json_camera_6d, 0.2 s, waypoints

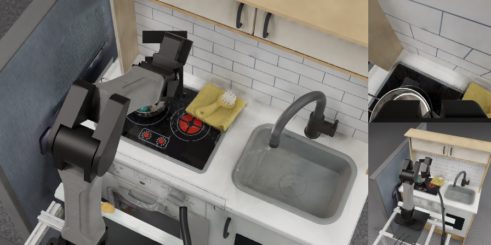R -38 -64 1434, 1 -15 99, 100 0 -1, 3. Camera 1234, 0 -53 -85
{"arm": {"position": [-0.038, -0.064, 1.434], "rotation": [0.001, -0.988, -0.154, 1.000, 0.002, -0.008], "gripper": 0.003}}

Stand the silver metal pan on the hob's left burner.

{"arm": {"position": [-0.039, -0.047, 1.453], "rotation": [0.002, -0.991, -0.136, 1.000, 0.003, -0.003], "gripper": 0.000}}
